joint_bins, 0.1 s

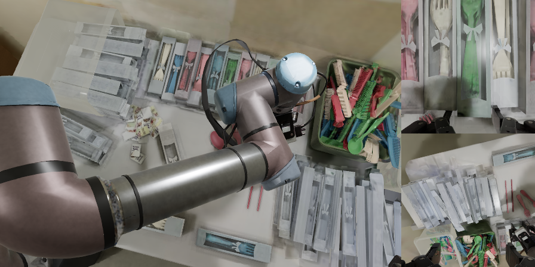R joints 44 -126 111 -93 -71 -40, 371 -373 401, 44 1 -90, 4 100 3, 87. L joints 46 -47 74 -117 -90 126, 626 -110 35, 0 0 -100, 18 -98 0, 55. Camera 310 -59 856, 24 11 -96, 42 -91 0

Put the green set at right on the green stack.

128 128 128 128 128 128 254 128 128 128 128 128 128 154
